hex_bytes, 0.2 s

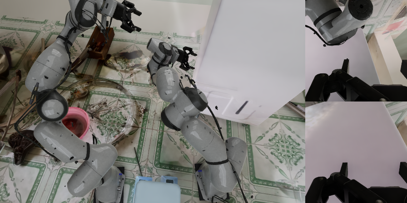R 267 950 819, 88 48 -1, 21 -35 91, 89. L -70 626 802, 77 62 16, 1 -26 97, 89. Camera 1214, -1 88 48, 100 1 0

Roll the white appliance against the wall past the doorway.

77C85F91B8807C4846012800800800800800800000
